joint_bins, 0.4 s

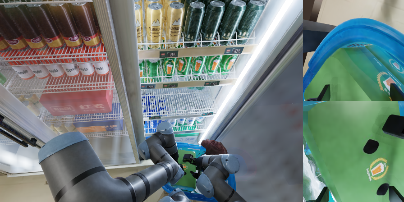R joints 41 -106 154 -133 -66 159, 328 -222 -59, 24 33 -91, 43 81 40, 88. L joints 39 -73 123 -134 -119 189, 289 -135 -62, -43 -23 -87, 74 47 -49, 88. Camera 73 2 890, 60 0 -80, -1 -100 0

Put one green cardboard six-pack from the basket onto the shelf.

128 116 117 154 130 130 255 129 116 133 122 127 121 255
